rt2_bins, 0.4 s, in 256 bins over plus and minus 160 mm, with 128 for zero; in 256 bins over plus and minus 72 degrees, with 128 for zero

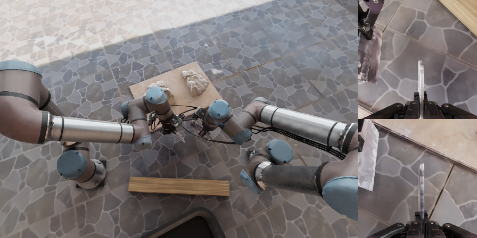R 170 -161 104, 13 6 -99, 72 -69 5, 6. L 176 8 109, -12 -20 -97, -72 69 -5, 6. Camera -229 -6 1059, 45 -2 -89, -6 -100 -1

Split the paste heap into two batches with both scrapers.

0 110 128 128 127 127 135 255 112 136 127 128 126 135 255
